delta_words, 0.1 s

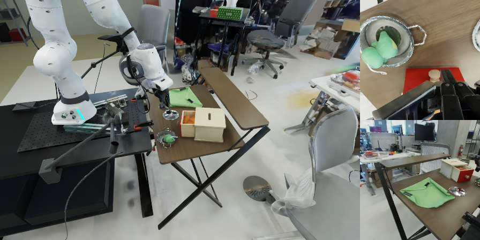R -59 611 768, 24 97 -2, 11 -1 99, 0. Camera 733, 0 66 75, 100 0 0

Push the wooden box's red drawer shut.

R right 4 near 3 tipaway 0 open 1
